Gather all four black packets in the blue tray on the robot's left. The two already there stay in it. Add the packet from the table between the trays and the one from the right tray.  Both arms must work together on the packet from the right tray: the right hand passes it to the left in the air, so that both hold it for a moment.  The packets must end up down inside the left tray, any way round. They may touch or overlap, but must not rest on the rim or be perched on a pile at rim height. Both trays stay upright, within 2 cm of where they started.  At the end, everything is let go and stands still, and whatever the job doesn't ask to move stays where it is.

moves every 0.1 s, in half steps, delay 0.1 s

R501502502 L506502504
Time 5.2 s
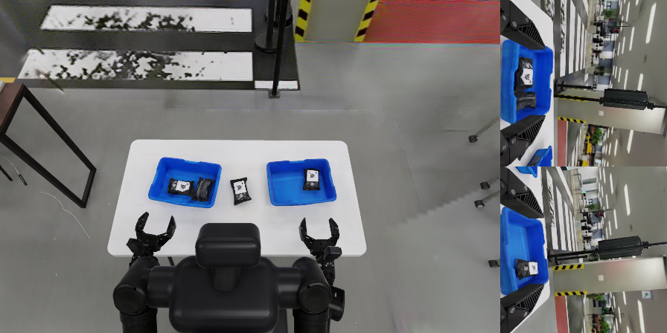C560 R570790365498500600600510502104e544759228 L412794371520504598598492481104e424763232

R501504506497500499500 L512506506496498502500
R502508514493500499492e550490498 L525512515492498502500e466492494
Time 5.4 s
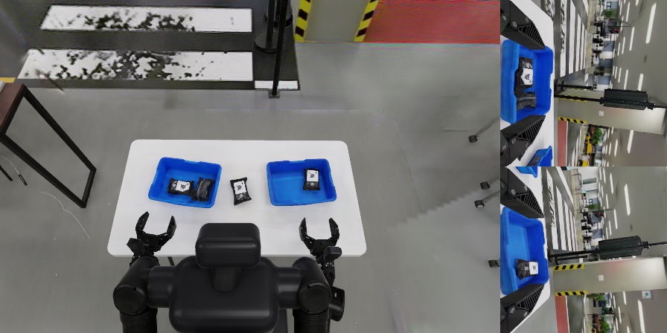C560 R570791365498501600600510502104e545759228 L412794371519505598598492481104e424763232

R503510521493500499492e567488501 L537514518490498503500e456490497
R498520523488498499493 L552518522487498504500
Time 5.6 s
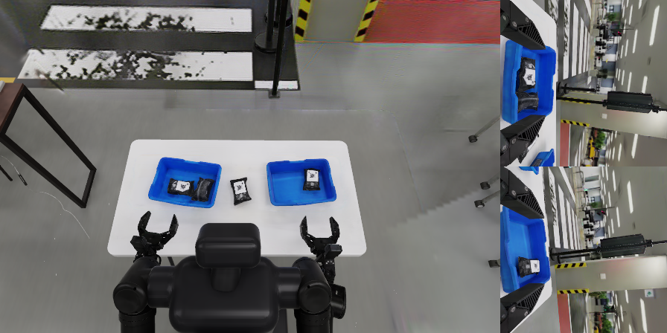C560 R571791367499503600600509501101e549758228 L415796373517508598598493484104e421762232

R500526527487500500500 L559522527484496503500
R504518536486500498500e564496518 L559516532486496502500e476510516
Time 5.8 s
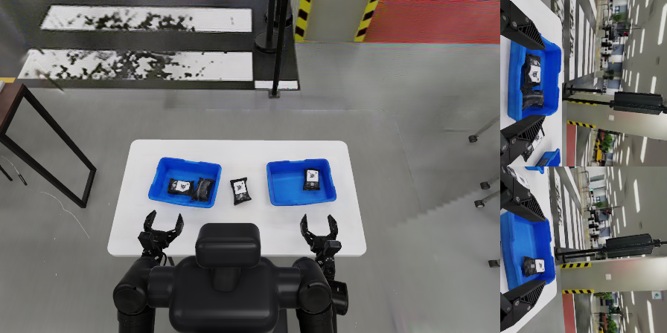C560 R571795369499508600600509500096e555758229 L420799375515515598599493485104e419762232

R506520539486502498500e577494523 L559516532487496502500e464512522
R501524539486500498500 L563520530486496502500
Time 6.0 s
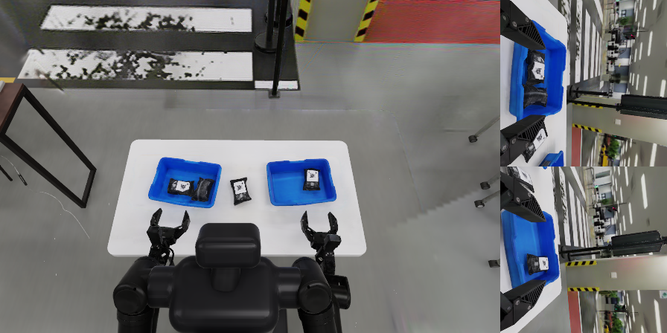C560 R572797373500514599600508498095e560758231 L425802378512520597599494489104e418764234

R500526538484500499500 L563518530486496502500
R504522540484500499500 L559514532487496500500e484526541
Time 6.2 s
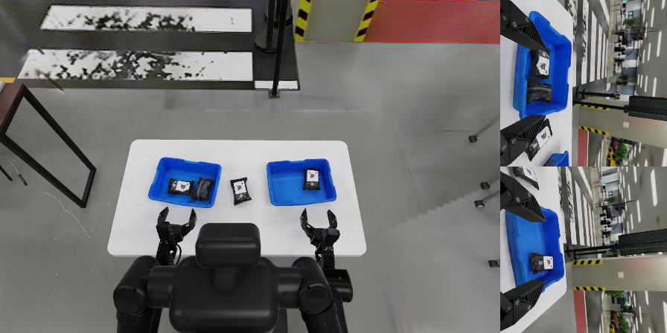C560 R573801376501520598600508498095e565758233 L431805381510527596599495491104e417766237

R506518541486500498500e538510537 L559516532485494501500e475528550
R507518543486502498500e537512540 L564518532486498502500
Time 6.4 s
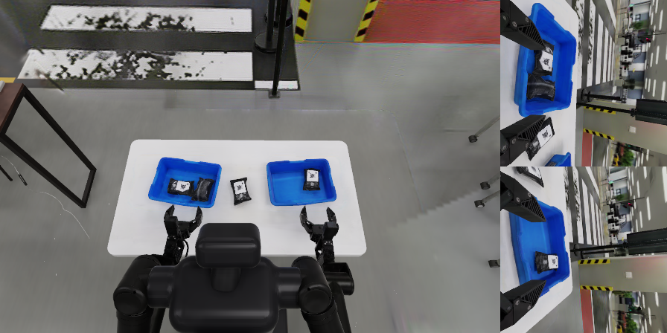C560 R573803380501526596600507497095e568759237 L436807384507532594600495494104e416769241

R505522542484500499500 L565514533487496502500
R502522541484500499500 L558518532486494502500
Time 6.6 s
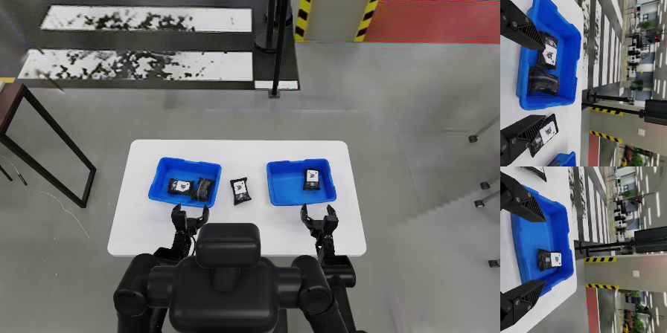C560 R574806384502532595600506496095e572760241 L442810387506538592600495496104e417772246

R506520541486502498500 L559520532485496501500e506532568
R505520542487502500500 L558520532485494501500e500530575
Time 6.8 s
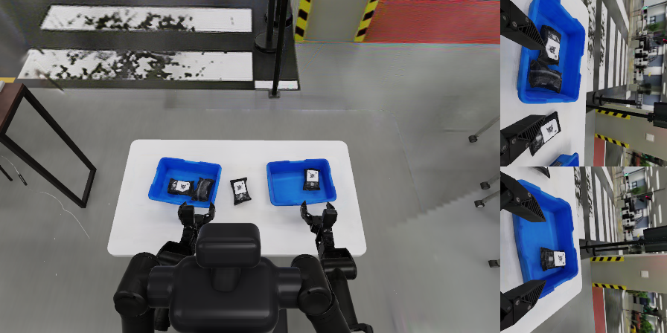C560 R575809388503538592600505495095e574762245 L448812390503543590600496499104e420775251

R506522541484502499500 L558520534486496502500
R506524541484502499500 L562520532484496499500
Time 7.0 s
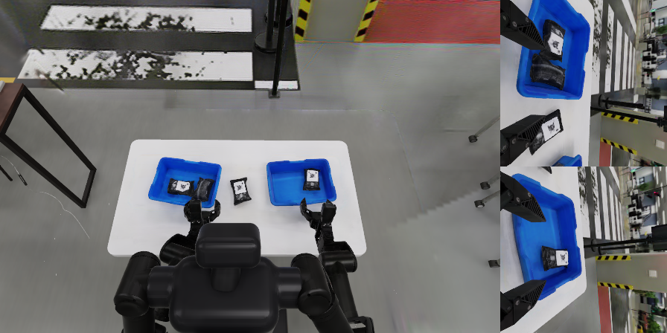C560 R576812392504544590600505493095e576764251 L453815393500549587600497502104e421778259

R507522543485500501500 L558522532484494499500
R506524541485502501500 L558520532485494501500e532514576
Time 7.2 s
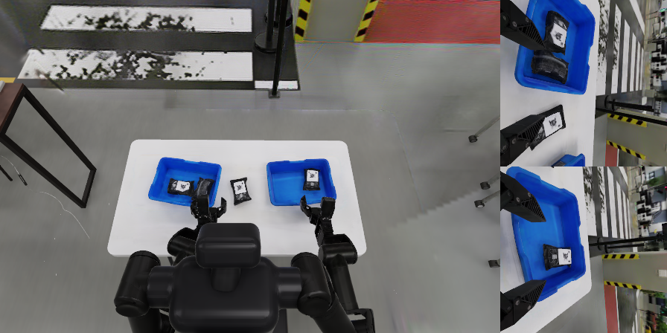C560 R576815395504549587600504493095e578766256 L459817396498554584600497504104e427780265

R509520542486502498500 L559522532485494501500e513512583
R505524542484502499500 L556522533485496501500
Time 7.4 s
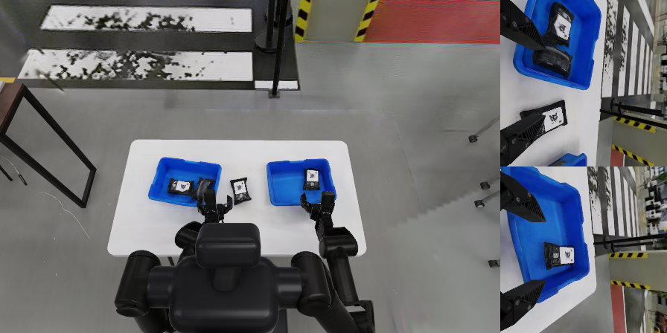C560 R577818399505554584600504492095e579767263 L465820398496559581600497507104e431782273

R509522542484502499500 L558524532485496501500
R507522543485502501500 L555524531485494501500e502498592
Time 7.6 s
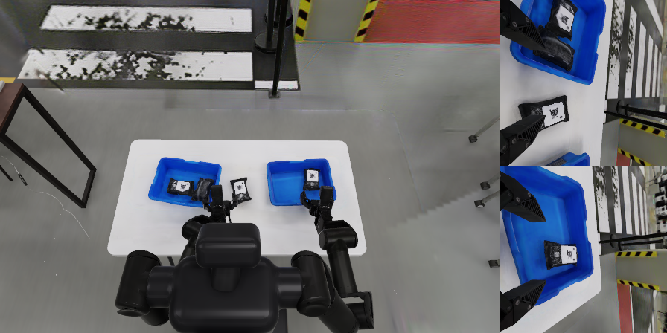C560 R578821403506560580600503491095e580769269 L470822401494564577600498509104e432782281

R509522542484502499500 L553526532485494501500e499492596
R507524543484502499500 L549530532486496502500
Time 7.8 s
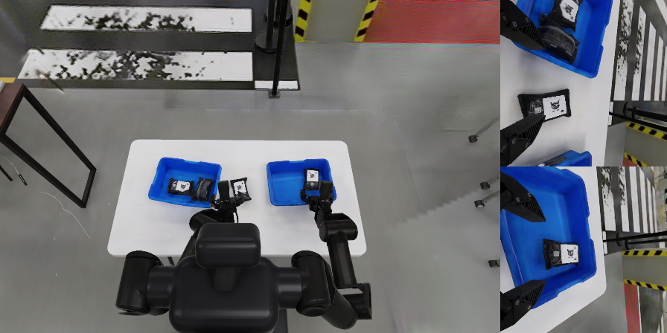C560 R579824407507565576599502490095e580770276 L476825404493569572599498512104e433782290

R507522543485502501500 L548532530485496501500
R503512525492502502500 L531518518491498500500
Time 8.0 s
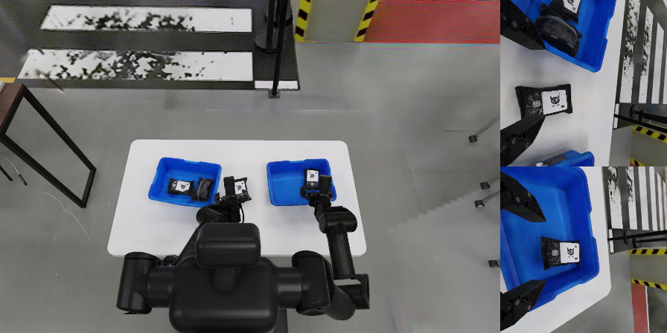C560 R580827411507569572599501489095e580770283 L481829407491573568599499514104e433780299

R503508521494502501500 L522516518495498503500
R501516517491502500500 L527526514491496500500e500482555
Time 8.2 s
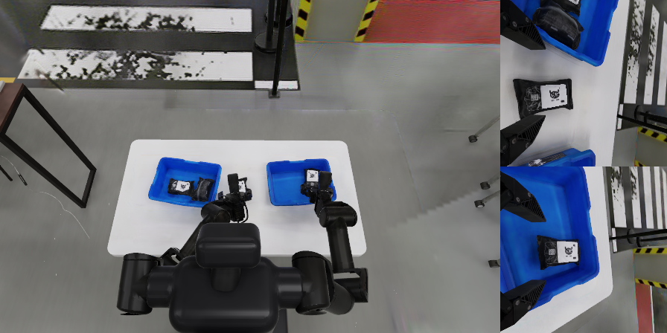C560 R580828413508571570599501488095e579770288 L484830409491575566599499515104e434779305

R501512521494502501500 L526524518494496501500
R500508513 L511514515496498502500
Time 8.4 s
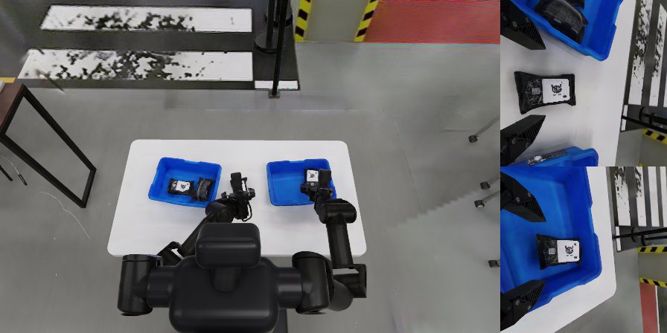C560 R581829415508573568599501487095e579770291 L487833410490577564599499517104e435777309

R500508509496500500500 L514514507
R500506509 L512512507496498502500e498486532
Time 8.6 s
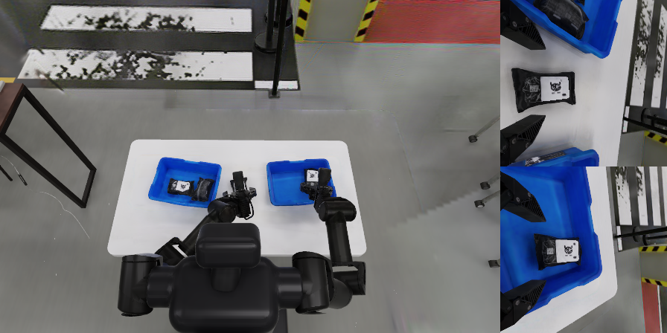C560 R581831416508574566599501487095e579770293 L489834411490577563598499517104e435776313

R500502509497500499500 L512514506e498484532
R499504507 L505510511498500501500
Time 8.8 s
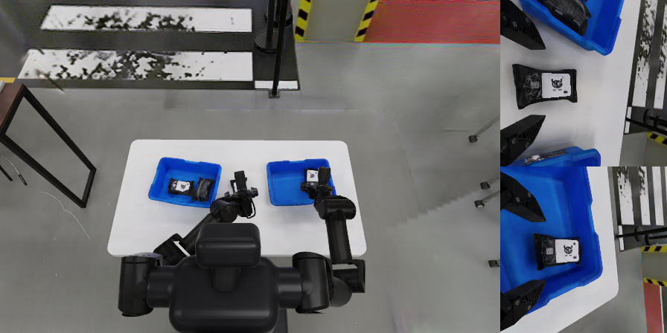C560 R581831416508575566599500487095e578769295 L490836412489578561598499518104e435775315

R499504507498500501500 L505512506
R498504505 L506506504497500499500
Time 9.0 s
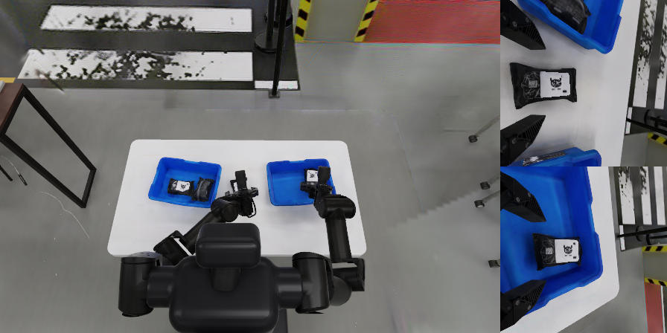C560 R581831417509576565599500487095e578769296 L491837412489579561598500518104e435774317

R498504505498500501500 L505508502e494486525
R498504505 L506510504498498501500e493484528
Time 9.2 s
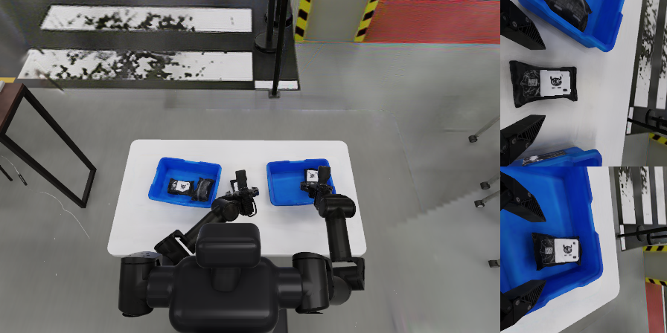C560 R581832417509576565599500487095e578769297 L492838412490580560598499518104e436773318

R500502504 L498508505
hold
